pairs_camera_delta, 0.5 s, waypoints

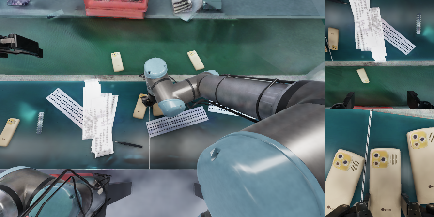R -25 -13 817, 0 39 92, 99 -12 5, 53. L -367 -145 435, 0 -7 100, -100 1 0, 87. Camera 766, 0 -39 -92

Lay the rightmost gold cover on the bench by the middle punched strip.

R: position x=+0 y=+2 z=+5 rotation rx=-0.1 ry=+0.1 rz=+0.0 grip=-40
